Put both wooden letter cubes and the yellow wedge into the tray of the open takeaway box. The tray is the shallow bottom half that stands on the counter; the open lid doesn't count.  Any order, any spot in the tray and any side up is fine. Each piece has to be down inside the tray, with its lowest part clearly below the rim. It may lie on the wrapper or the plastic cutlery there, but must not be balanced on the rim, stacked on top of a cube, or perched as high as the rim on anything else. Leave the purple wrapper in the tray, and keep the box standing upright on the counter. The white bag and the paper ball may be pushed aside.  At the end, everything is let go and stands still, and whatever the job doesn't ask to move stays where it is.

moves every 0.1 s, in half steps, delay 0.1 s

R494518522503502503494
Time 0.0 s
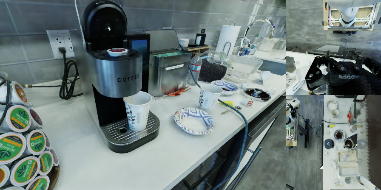C530 R649516322524597505422522442088e703465225

R488536547504504507494
R489538549504504507500
R488548560504508507493
R488552570507510509493
R487558579509510510495
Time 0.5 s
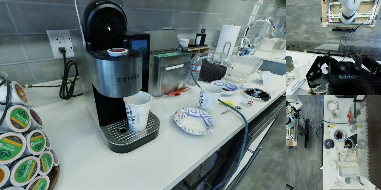C530 R646522330519598507420520443075e702462228

R494546562508508506500
R494546562508510508492
R492548569511510509492
R489554578511512511494
R496542561508510508500
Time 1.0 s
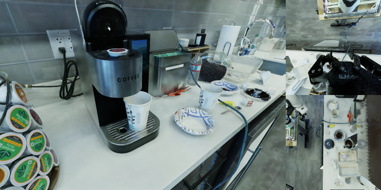C530 R643531340513599510417517447067e699459232

R494546562508510508500
R492548569510510507500
R491554577511510509500
R496544561508510506500
R495546564508510508500
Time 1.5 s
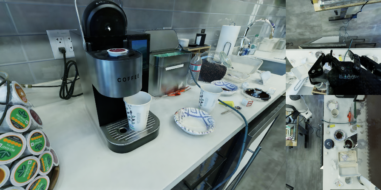C530 R640540352507599515414514451067e695455239

R492548569511510509500
R491556577511510511500
R496544559508510508500
R495548564508510508500
R492548569508510508500
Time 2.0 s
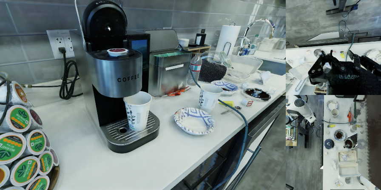C530 R637549364501598520411510456067e689451249

R489556578511510509500
R494546560508510508500
R493548564507510509500
R490550569507510510500
R489554578510510512500
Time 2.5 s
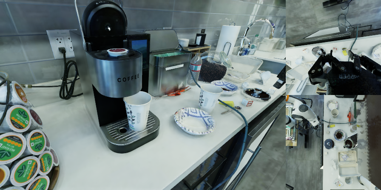C530 R635557373496597524409507460067e685449259

R491542565507510509500
R489544563505510509500
R487542564505510509500
R487540564505508509500
R490540559504508507500
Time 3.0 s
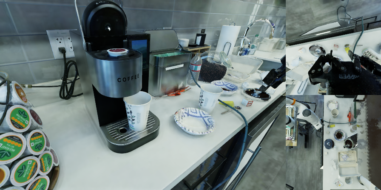C530 R632567384492595529407503464067e679449272

R491532550504506507500
R493528541504506505500
R495522533503504503500
R497518528
R499516525
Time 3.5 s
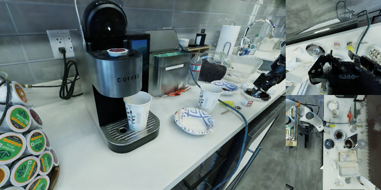C530 R631573390490595531406502465067e675449280

R500514523501504504500
R500514523501504504500
R500516523
R500512521
R500506516
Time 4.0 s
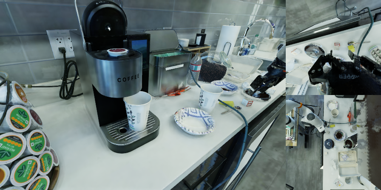C530 R630575391490595531406501467067e674450283

R502502514
R501498512
R503496512
R503496512
R503498510
R503498510
R503498510
R503498510
R503498510
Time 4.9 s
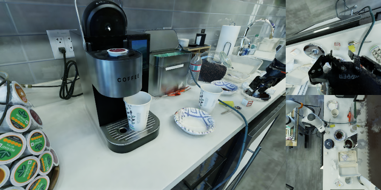C530 R630576392490594531406501467067e673450284

R503498510
R502500508
R501500504
hold
hold
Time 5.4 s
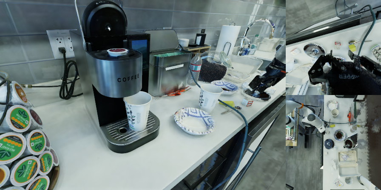C530 R630576393489594532406500467067e673451285

hold
R503520510502508501500
R505540519502516501500
R506560521500520500500
R504574522499520498500
R500570521499514498500
R497562519500510500500
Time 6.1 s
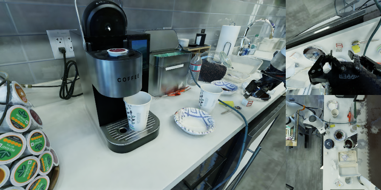C530 R631583396491594533403500475067e670452291

R496546514500506500500
R497532511
R498516507502504499486
R499506504502502499486
R499500502502502499460
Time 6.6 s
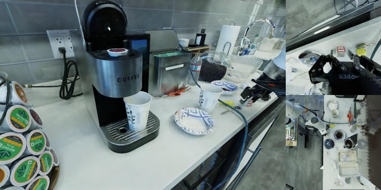C530 R631591398492594533403500477058e667456298

R498498501500502500460
R498498499500502500460
R499498498499502498460
R499498496499502498469
R499498496499502498471
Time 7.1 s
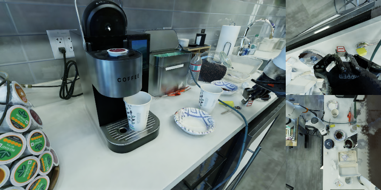C530 R631591398492594533403500477030e667456299

R499470496499502498471
R499442498499502498471
R514416521499498498490
R530396541498496499490
R543408558498492499490
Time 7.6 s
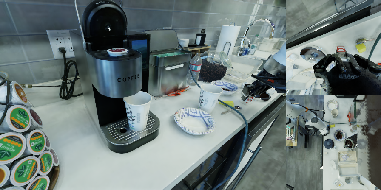C530 R631586402492593535403500477030e668455297

R547432566496490499490
R546458568495488497490
R527480544495490497490
R522490548493490498490
R522496556494488500490
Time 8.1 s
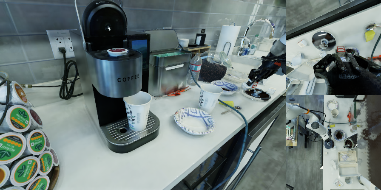C530 R641574415491593535404501472030e671454296

R530494569494486500490
R524496556494490500490
R525496559494490500490
R522496564494488500490
R527494573496486499490
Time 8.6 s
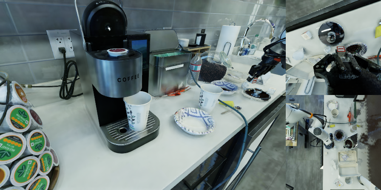C530 R647572426489593534406501466030e671457303

R518498557496490501490
R521500561494490502490
R522502564494488502490
R528500577494486502490
R519502559494488502490
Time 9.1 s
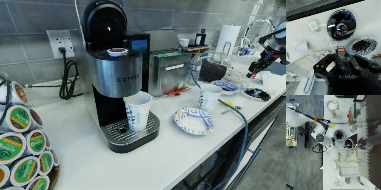C530 R654571438487593533408502460030e672461311

R520506565494488502490
R521508569494488502490
R527506580494486502490
R517506562496490501490
R520508565497490503490
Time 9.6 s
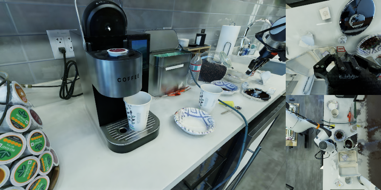C530 R662571452485594532412502453030e674469321

R521510569495488504490
R527510580495486504490
R518508564495490504490
R518510565497492503490
R515512562497492503490
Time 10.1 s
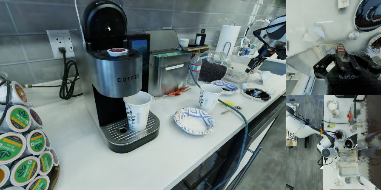C530 R668573462484594531414502449030e677477329

R513510561497490503490
R514510556497492503490
R511508547497494503490
R507508540496494501490
R502508531494496502490
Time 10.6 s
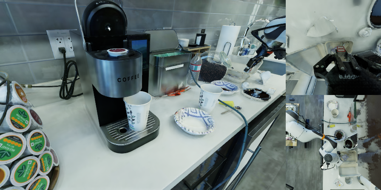C530 R672575472482594530416502445030e679486336

R501508525494496502490
R502508520
R503508518
R502508516
R502506516
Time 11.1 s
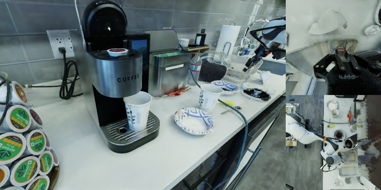C530 R674576476482594529417501444030e680493340

R501504510
R497502505
hold
R495500495
R495498495
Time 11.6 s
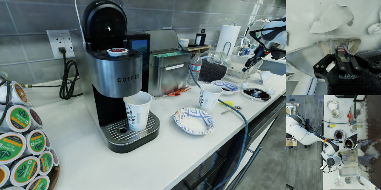C530 R674577479481594529417501444030e680496341

R496498495
R499500496
R500502494
R500502494
R500502494
R498500494
R498500494
R501500496
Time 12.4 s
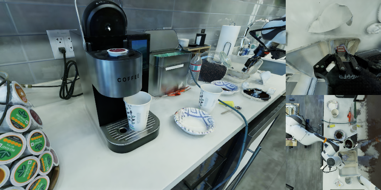C530 R674577479480594529417500444030e680497341

R501500496
R501500496
hold
hold
R501524496
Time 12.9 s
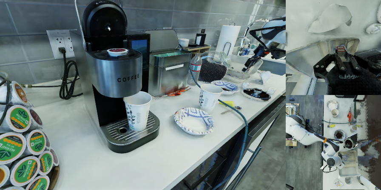C530 R674577478480594528418500443030e680497342

R498548494
R498562494
R499566496
R500554500
R502538501
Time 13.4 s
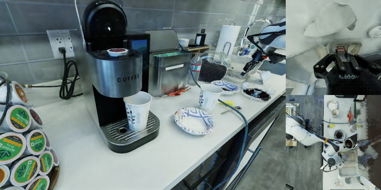C530 R673586477480595526418498443030e680500343

R502520501506500498515
R502508501506500498515
R502502501506500498515
R502500499504500499507
R500466494
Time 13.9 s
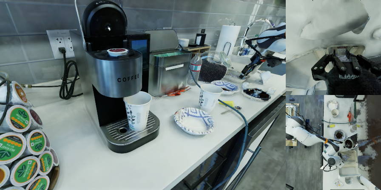C530 R673589477481595526418499443045e680501343

R499430490
R495422460504496499508
R491424430502492499508
R488440397498490499506
R491460403498492499500
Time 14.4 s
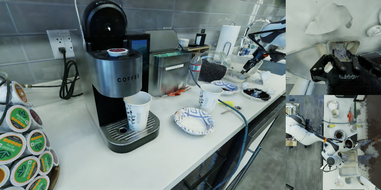C530 R672580476480594528419500442053e681495340

R495476393500492500510
R499486386502492499510
R500492375502492499507
R502492389502494501500
R514488388
